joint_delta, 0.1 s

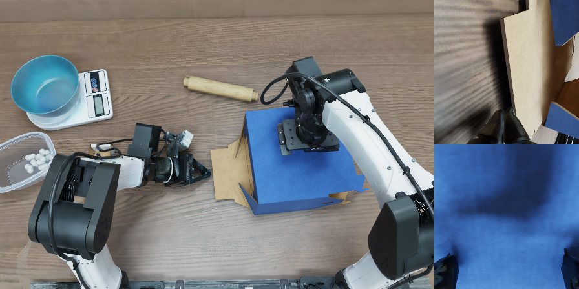R joints 18 101 83 -74 0 13, 301 -162 139, -3 1 -100, 6 -100 -1, 69. L joints -11 110 41 0 54 -19, 284 56 18, 5 -83 -55, -7 -56 83, 0. Camera 26 22 900, 36 0 -93, -2 -100 -1

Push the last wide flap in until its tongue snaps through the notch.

R499506484501503499501 L494522502509485490500
